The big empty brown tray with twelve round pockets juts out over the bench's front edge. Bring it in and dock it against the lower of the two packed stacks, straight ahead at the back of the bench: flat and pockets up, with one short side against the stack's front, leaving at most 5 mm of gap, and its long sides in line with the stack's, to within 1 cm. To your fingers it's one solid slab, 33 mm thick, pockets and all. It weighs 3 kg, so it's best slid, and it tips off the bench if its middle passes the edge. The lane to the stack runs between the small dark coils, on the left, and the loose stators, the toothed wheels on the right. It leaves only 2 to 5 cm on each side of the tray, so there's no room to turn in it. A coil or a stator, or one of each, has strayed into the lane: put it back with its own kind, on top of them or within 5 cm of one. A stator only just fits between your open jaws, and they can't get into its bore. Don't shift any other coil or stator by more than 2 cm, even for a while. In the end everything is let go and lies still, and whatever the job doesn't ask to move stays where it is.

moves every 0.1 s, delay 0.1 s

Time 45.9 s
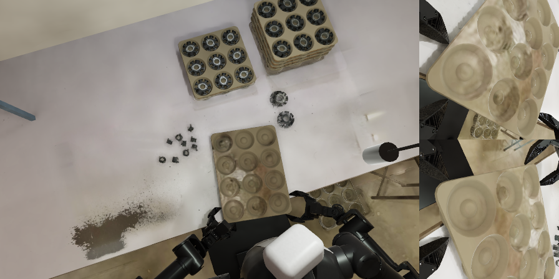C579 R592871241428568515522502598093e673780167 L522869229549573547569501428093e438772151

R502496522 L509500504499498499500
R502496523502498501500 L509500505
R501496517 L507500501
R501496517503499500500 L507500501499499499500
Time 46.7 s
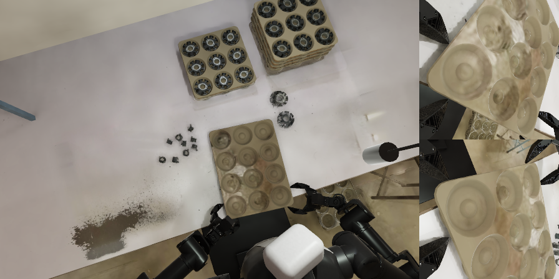C579 R594871249428569511517502599093e675784175 L525869234547573550572501431093e440778153

R500496521502498500500 L506501507499498499500
R500496521502498500500 L505501507
R498495515 L504501503
R498496515502499501500 L503501504500499499500e505508498
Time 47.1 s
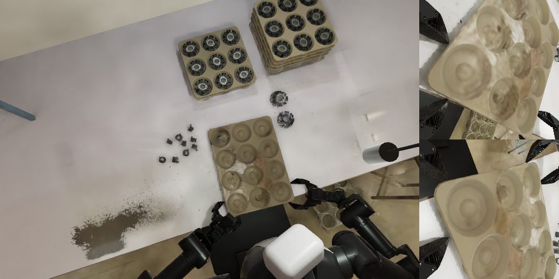C579 R595871255428569510515501599093e676786179 L526869238546573551573501432093e442781154

R498496517501498501500 L503502506e506510499
R498496515 L503502504
R497495515 L502502504
R497496517501499500500 L501502506499499500500
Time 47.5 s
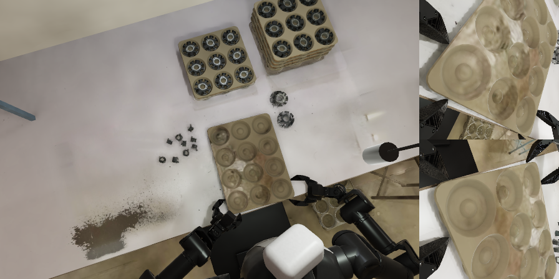C579 R595871259428569508513501599093e676787183 L527868240546572552574501433093e443783154

R497495521 L502502509
R497495517502499501500 L502502506
R496495516 L500502507
R495496517502498500500 L498502509
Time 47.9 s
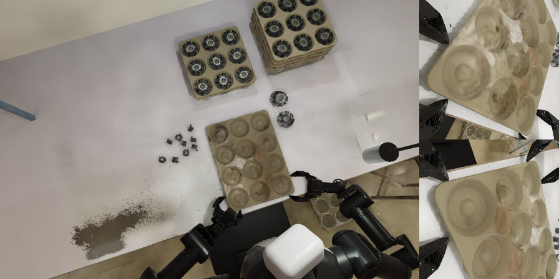C579 R596871264428569508512501599093e676789188 L528868244545572552575501434093e444786155

R495496520 L498502512
R495495514 L498502507
R495495513 L497501507
R494496515 L496501510
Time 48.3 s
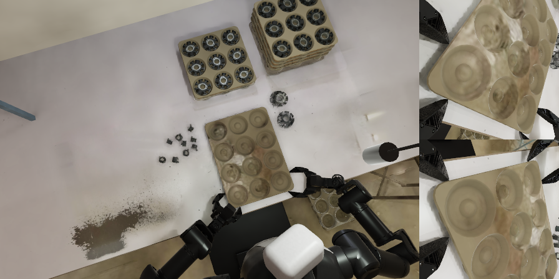C579 R595870268429570507510501599093e676791192 L527868248546572552575500434093e445788157

R493496517 L495501513500500500500
R492496518 L494501514
R492496518 L493502514
R492495517 L494501514501500500500
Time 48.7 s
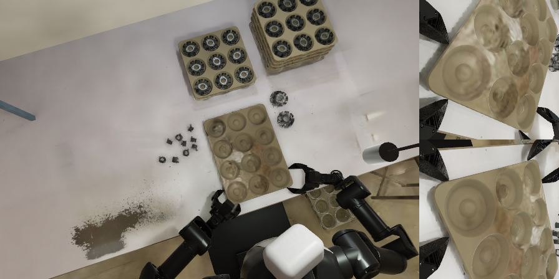C579 R594871273429570507511501599093e675793196 L526868252546572552575500434093e446789159

R492495517501500500500 L494502514
R492495517 L493501515
R492495517 L493501515
R492496516 L493501514500501500500
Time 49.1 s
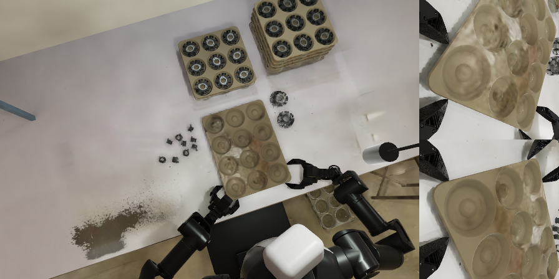C579 R592870280429570508511500599093e674795201 L524868258547571552575500433093e447791162

R493496514 L494501513
R493496513 L494501512e505507502
R494496512500499500500 L494502510e505507501
R494496511 L495502509
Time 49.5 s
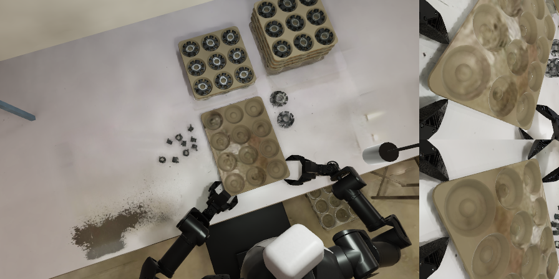C579 R591870284430571507511501599093e672797205 L523868262548571552574500432093e447792164

R494495510 L495501509
R494495509 L495501508
R494496509 L495501508
R494496508 L495501507
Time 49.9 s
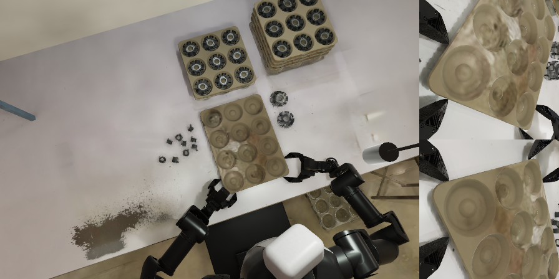C579 R590870287430571507511501599093e671798208 L522868265548571552574499433093e448794165

R494496508 L495502506
R495497506 L496502505501500500500
R495496506 L496502505
R495496505 L496502504
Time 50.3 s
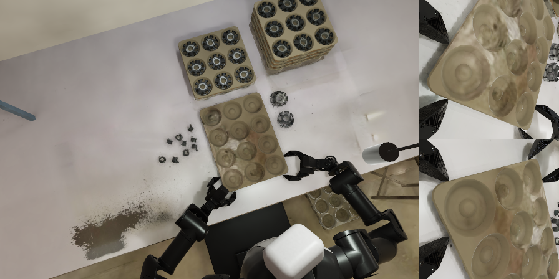C579 R589870289430571507511501599093e670798210 L521868267548570552574500432093e449794166

R495497506 L496502504
R495497506 L496502504
R495496506 L496502504
R496496506501500500500 L497502504
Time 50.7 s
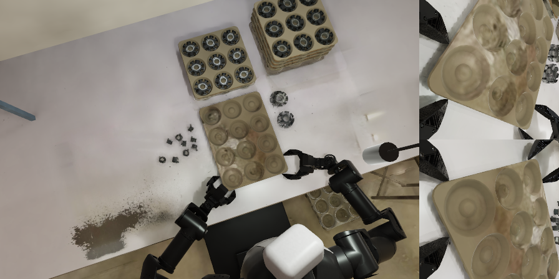C579 R588870290430571507510501599093e670799211 L521868269548570552574500432093e449794167

R496497506 L497502505
R495497506 L496501505
R495497506 L496501505
R495497506 L496502504
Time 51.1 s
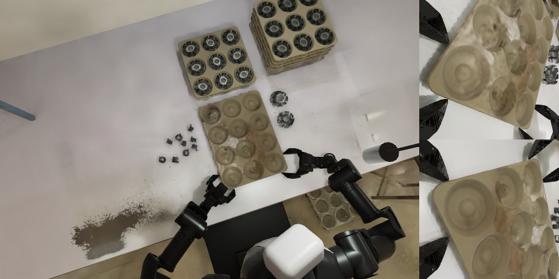C579 R588870292430571507511501599093e669799212 L520868270548570552574500432093e449795168

R496497505 L497502504
R496497504 L497502502
R497497502 L497502501
R497497502 L498502501
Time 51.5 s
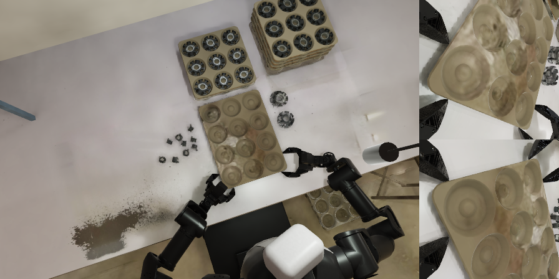C579 R588870293430571507511501599093e669799213 L520868272548570552574500432093e449795168

R497497502 L498502501
R497497502 L498502500
R497497501 L498502500
R497497501 L498502500
R497497501 L498502500
R496497504 L496502503
R495497506 L495502506500501500500
R495497505 L496502505
R495497505 L496503505
R495497506 L495503505
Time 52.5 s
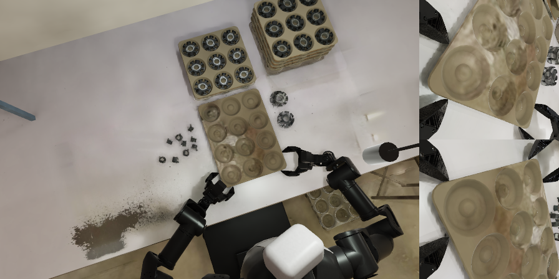C579 R587870294430571507511500599093e668800214 L519868273549570552573500432093e449795169

R495497505 L496502505
R495498504 L496502504
R495498504 L496503505
R495498504 L496503505
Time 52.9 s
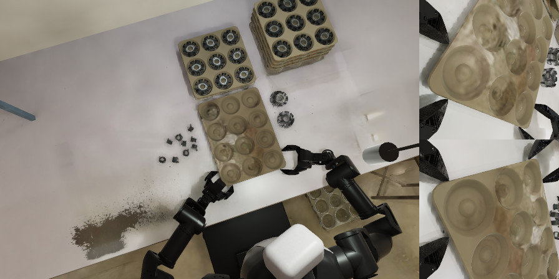C579 R586870296430571507511500599093e667800216 L519868275549570552573500432093e450795170

R496498503501500500500 L496502503
R496498503 L496502503
R495498503 L496502504
R495498504 L496502505500501501500
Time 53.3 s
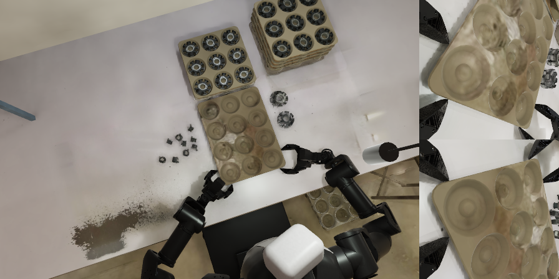C579 R586870297431572508511500599093e667801217 L518868276549570552573499432093e450795171

R495498504 L496502504
R496498502 L497502503
R496498502 L497502503
R496498503 L497502503
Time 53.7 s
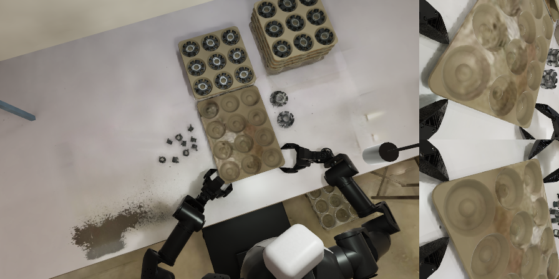C579 R585870298431572508511500599093e666801218 L517868277550570552572500431093e450795172

R496498504 L497502504
R496498504 L497502504
R496498504 L497502504
R496497505 L497502505
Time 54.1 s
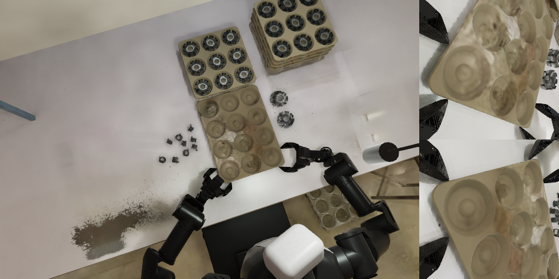C579 R585870299431572508511500599093e666801219 L517868278550570551572500431093e450796173

R500500500500500500500 L500500500
L500500500500500500500
hold
hold
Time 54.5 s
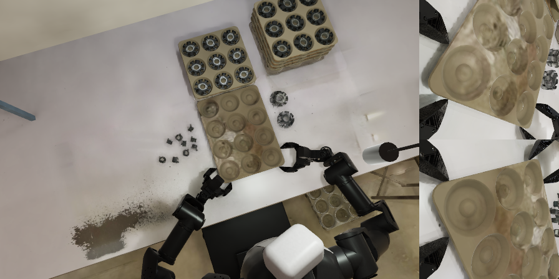C579 R585870299431572507511501599093e665801219 L517868278550570551572499431093e450796173

hold
hold
R506492500 L496492496
R512484499 L491485492
R517477498 L487478487
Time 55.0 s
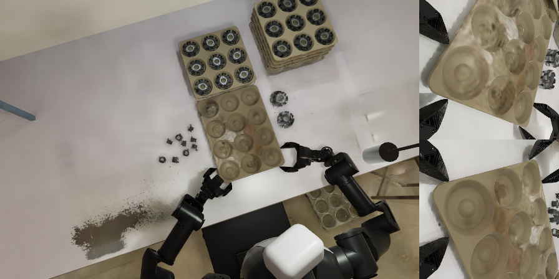C579 R586868299430571508511500599093e667800218 L517865278550569551572499430093e449794172

R518473497 L484477484
R518469497 L485473485
R517469497 L485472486
R514473498 L487476488
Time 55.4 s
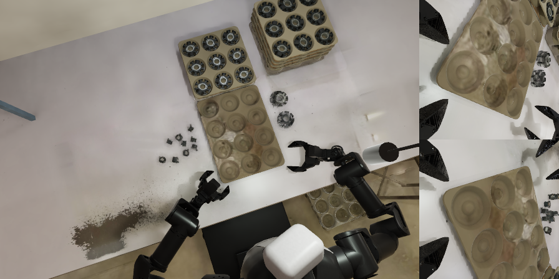C579 R593854298430571508511500599093e673795216 L512852273551569551572499430093e443786168

R512477498 L489480490e493487490
R507488498 L493491493e498495494
R503497499 L496500496
R502502498 L497505495
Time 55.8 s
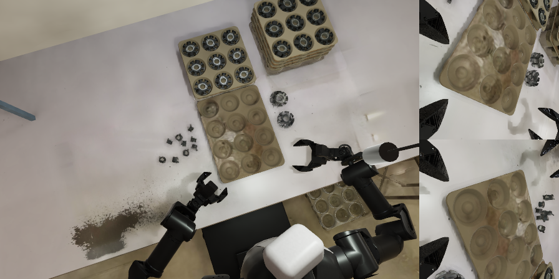C579 R596848298430571508511499599093e675792215 L510846272550569552572500430093e441782165

R501502498 L497505496
R501502498 L497505496
R501501499 L498505496
R501501499 L498504497
L499503498
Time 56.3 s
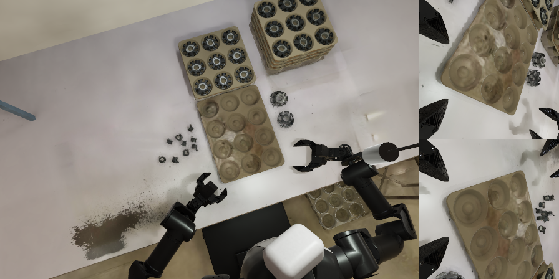C579 R596848298431572508511500599093e675792215 L509846271550570551572500430093e441782165

L499502499
hold
hold
hold
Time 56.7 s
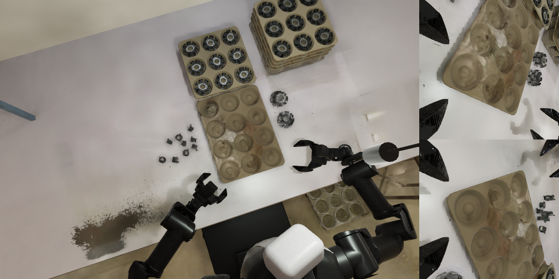C579 R596849298431572507511500599093e675792215 L509847271550570551572499430093e441782165

hold
hold
hold
hold
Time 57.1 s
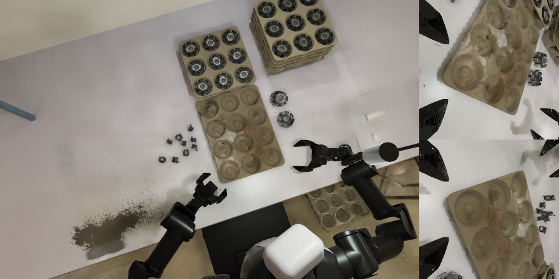C579 R596849298431572507511500599093e675792215 L509847270550570551572499430093e441782165

hold
hold
hold
hold
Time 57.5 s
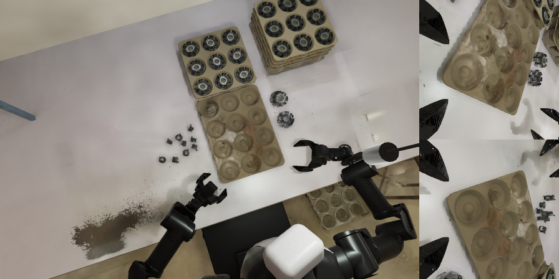C579 R596849298431572507511500599093e675792215 L509847270550570551572499430093e441782165

hold
hold
hold
hold
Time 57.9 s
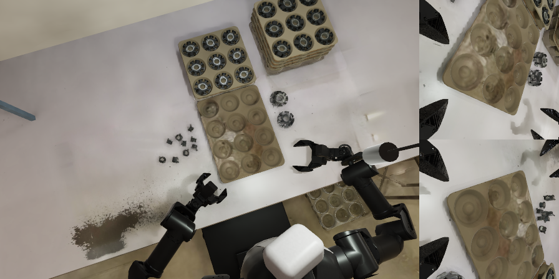C579 R596849298431572507511500599093e675792215 L509847270550570551572499430093e441782165

done
